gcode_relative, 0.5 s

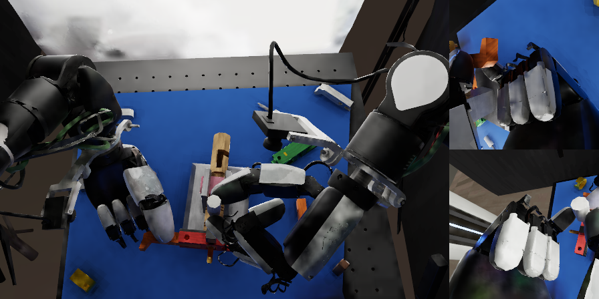R 347 21 202, 30 60 -74, 95 -23 19, 11, tips 47 91 64, 49 54 69, 27 75 4, 40 74 -11, 54 71 -26. L 349 87 93, -43 -90 -5, 2 5 -100, 11, tips 31 -93 69, 27 -57 71, 13 -73 13, 26 -76 -3, 41 -77 -15. Camera 174 17 684, 46 -1 -89, -2 -100 0

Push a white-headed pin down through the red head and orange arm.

T1 G91 G1 X-3.4 Y35.8 Z-35.7 A-0.5 B0.5 C0.5 S1.6
T2 G91 G1 X0.0 Y0.0 Z0.0 A0.0 B0.0 C0.0 S0.0
